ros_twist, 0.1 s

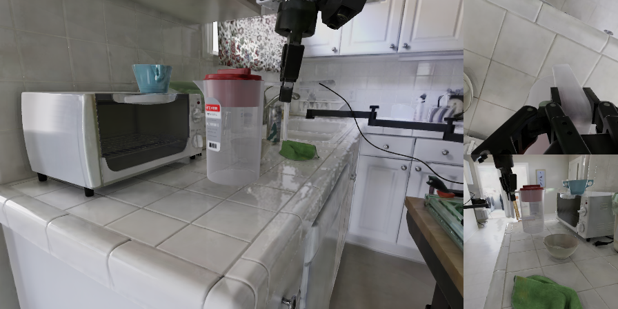R 462 62 203, 8 2 -100, -22 98 0, 31. Camera 394 609 215, 30 -92 -24, -95 -32 1

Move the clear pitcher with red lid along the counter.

twist: {linear: {x: -0.108, y: -0.098, z: 0.000}, angular: {x: 0.00, y: 0.00, z: 0.00}}
gripper: {position: 0.000}
